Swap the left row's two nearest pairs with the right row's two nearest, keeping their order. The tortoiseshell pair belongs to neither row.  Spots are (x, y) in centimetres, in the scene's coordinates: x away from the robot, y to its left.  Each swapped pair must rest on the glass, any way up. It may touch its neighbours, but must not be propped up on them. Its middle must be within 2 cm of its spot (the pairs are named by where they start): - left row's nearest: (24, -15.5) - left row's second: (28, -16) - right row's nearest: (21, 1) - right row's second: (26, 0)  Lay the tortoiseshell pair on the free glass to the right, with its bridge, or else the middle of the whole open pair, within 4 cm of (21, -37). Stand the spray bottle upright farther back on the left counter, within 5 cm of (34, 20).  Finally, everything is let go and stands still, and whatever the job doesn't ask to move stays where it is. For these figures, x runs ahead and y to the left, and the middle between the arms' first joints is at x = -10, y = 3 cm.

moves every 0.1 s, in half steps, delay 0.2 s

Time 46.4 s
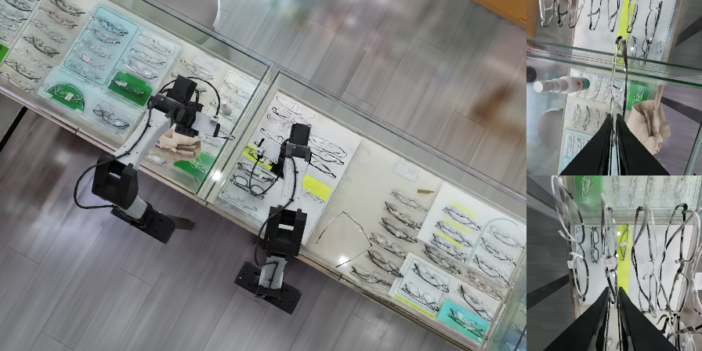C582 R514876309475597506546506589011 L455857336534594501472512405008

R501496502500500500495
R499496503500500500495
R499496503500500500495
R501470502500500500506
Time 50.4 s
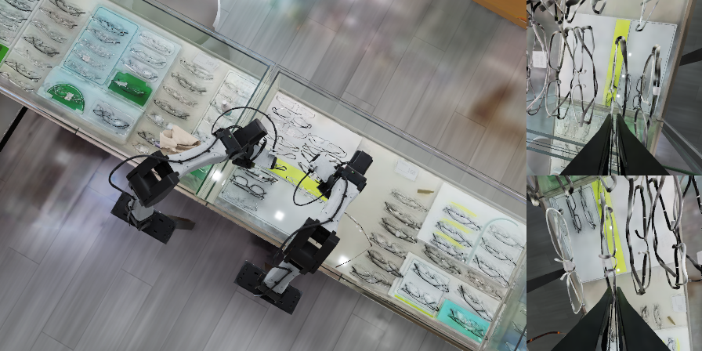C582 R552875294478597513568506573008 L496875316533594501471511405008

R496498502
hold
hold
hold
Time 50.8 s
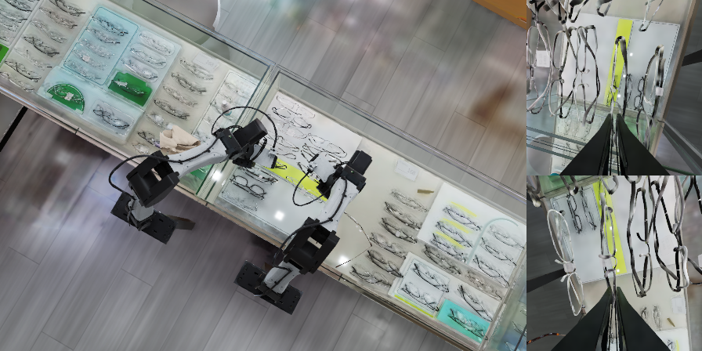C582 R551875294478597513567505574008 L497875316534594501472512405008

hold
R500500500498502501514 L500500500500502500514
R500500500497502499506 L500500500500502500506
hold
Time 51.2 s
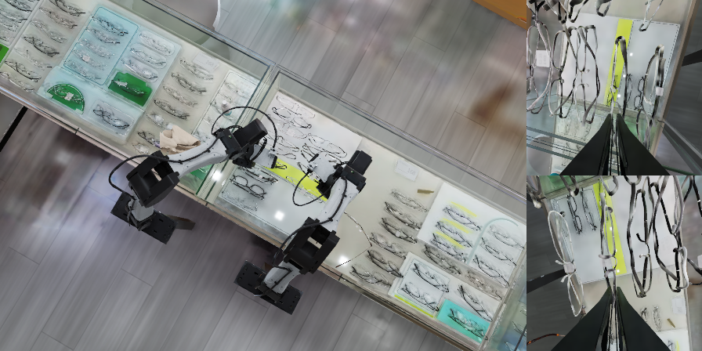C582 R551875294478597513567505574012 L496875316533594501472512405012

hold
hold
hold
hold
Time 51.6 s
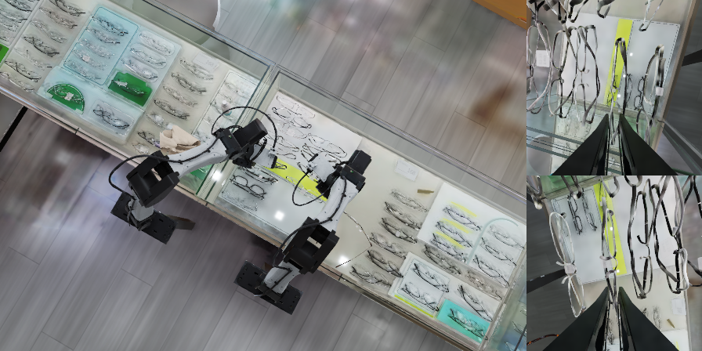C582 R551875295477597513567506574014 L496875316533594501472512405015

R504476500499500498507 L498478496500500500505
R505452502499500498507 L499456494500500500505
R506430503 L498434492
R507418501 L502410495
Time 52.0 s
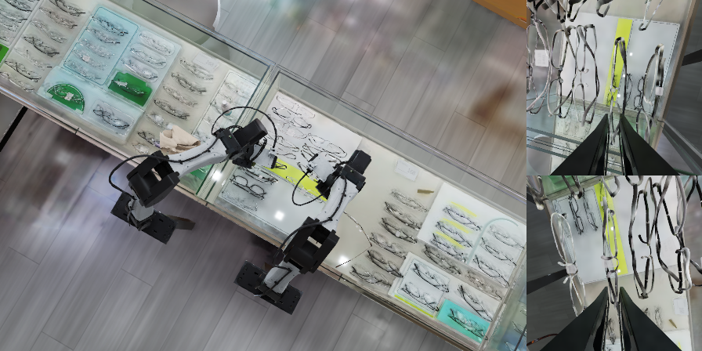C582 R551874295477596512567507574020 L496875315532595500471510405019

R503412476501500497512 L488392490503500494512
R505406453501500497512 L469384484503500494512
R507394422501500497525 L442380476503500496525
R514386405503498496519 L429380471501500497520
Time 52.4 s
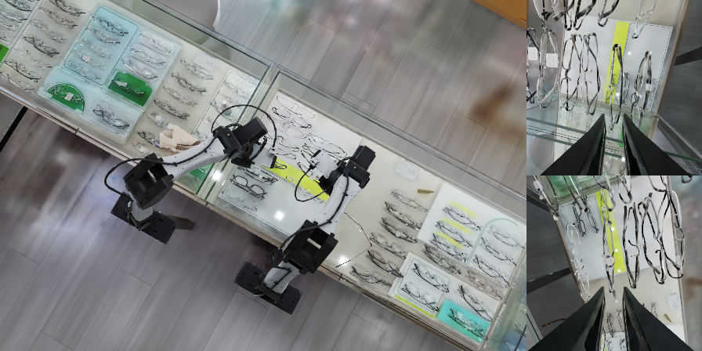C582 R551865294476596511567508573031 L494865314532595500471510405030

R513414426503498496510 L442412478500500500511
R505446453503496496500 L461446486
R498474479501494497500 L482476491
R497484490501494497500 L491484496
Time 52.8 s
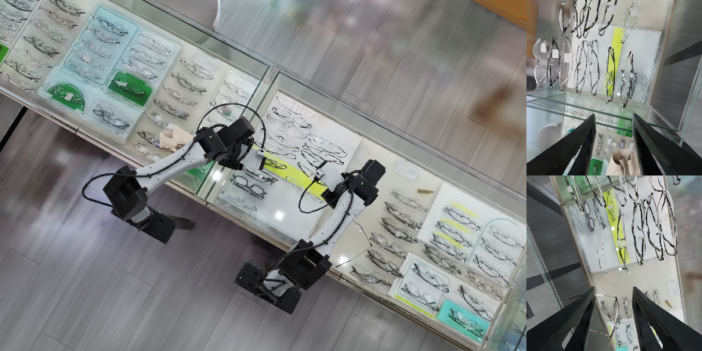C582 R553852283477596513570507572050 L487852311533594502471511405049

R499486494503494496500 L497482499
R502486495503496496500 L498480501
R503486496504496495500 L501480502
R504486498504498495500 L502482504502500495500
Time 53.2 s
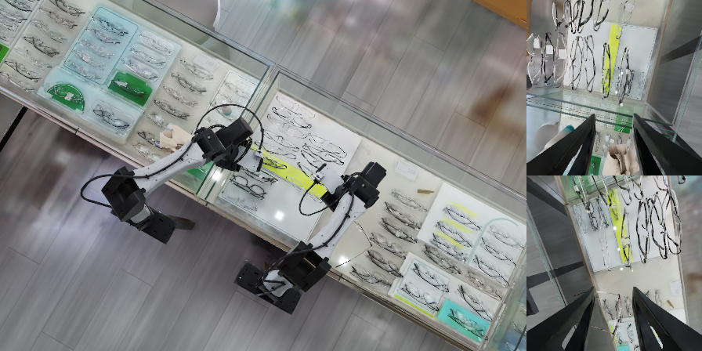C582 R553852283476596512568508573050 L485852310531595500471509405049

R504488498 L504484503502500495500
R502494499 L501488502
L503492501
hold
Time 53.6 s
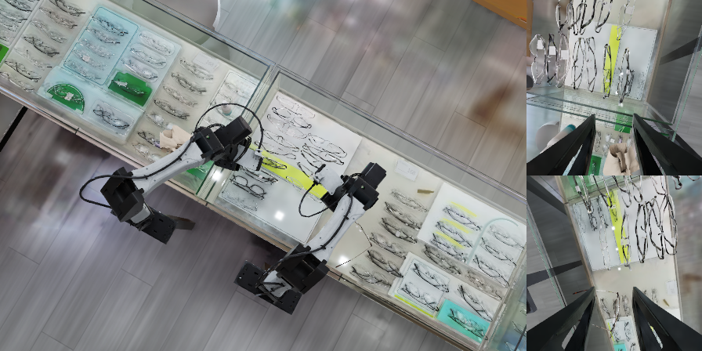C582 R553850282478597513567505574050 L485850311532595501471510405049

hold
hold
hold
hold
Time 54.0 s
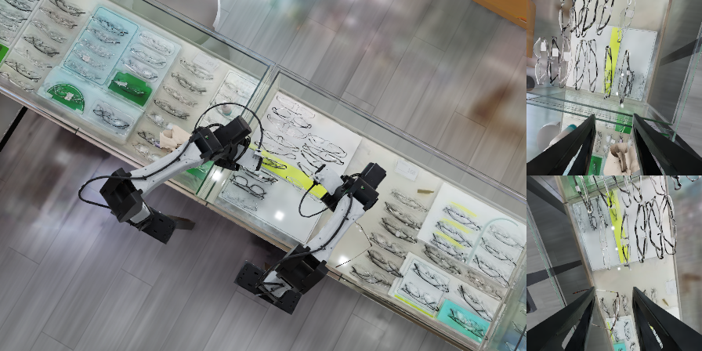C582 R553850282478597513567505574050 L486850311533594501471511405049

hold
hold
hold
hold
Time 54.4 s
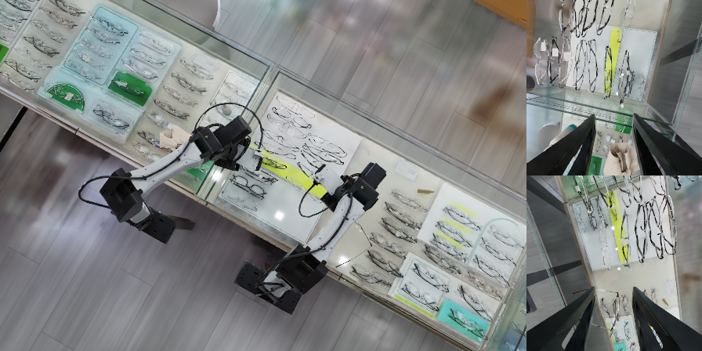C582 R553850282478597513567505574050 L486850311533594501471511405049

hold
hold
hold
hold
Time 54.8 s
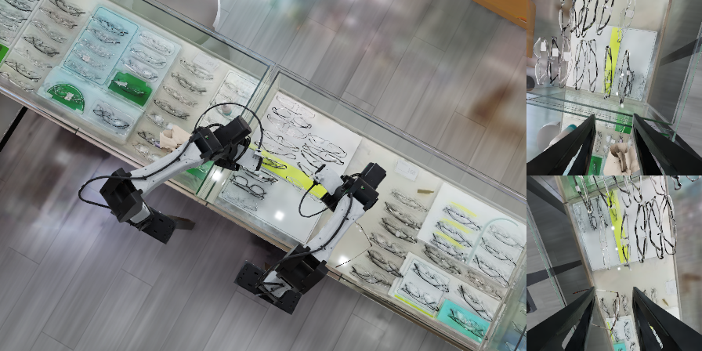C582 R553850282478597513567505574050 L486850311533594501471511405049

hold
hold
hold
hold
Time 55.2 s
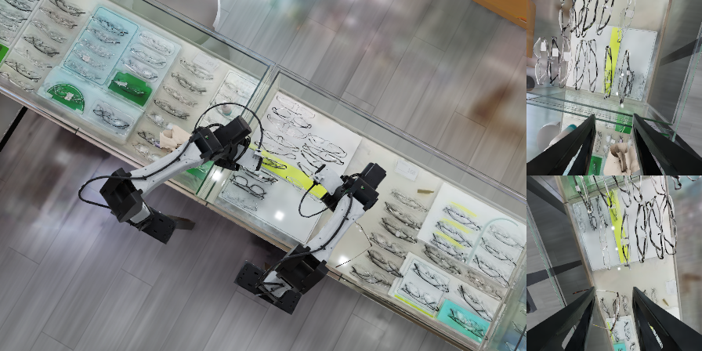C582 R553850282478597513567505574050 L486850311533594501471511405049

done
